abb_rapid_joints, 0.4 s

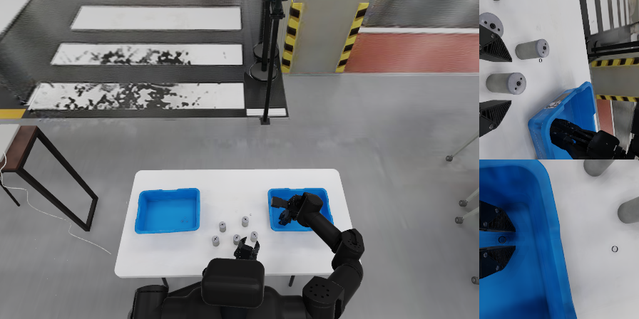R joints -52 -42 72 -72 -5 29 58, 499 -250 25, 4 26 -96, 99 -17 0, 18. L joints -11 22 -69 -106 36 16 52, 368 -83 86, 82 -30 -48, -35 -94 -1, 51. Camera -91 -1 1458, 56 -2 -83, -1 -100 1
T_ROB_R: MoveAbsJ [-52.3,-42.2,71.9,-71.7,-4.9,28.7,57.6], vmax, fine, tool0;
T_ROB_R: g_MoveTo 17.8;
T_ROB_L: MoveAbsJ [-10.6,22.2,-69.4,-105.7,36.0,16.4,52.1], vmax, fine, tool0;
T_ROB_L: g_MoveTo 50.5;

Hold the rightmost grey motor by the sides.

T_ROB_R: MoveAbsJ [-52.3,-42.1,71.9,-71.7,-4.8,28.7,57.6], vmax, fine, tool0;
T_ROB_R: g_MoveTo 18.4;
T_ROB_L: MoveAbsJ [-8.0,18.1,-70.1,-101.3,32.8,12.7,56.0], vmax, fine, tool0;
T_ROB_L: g_MoveTo 51.2;
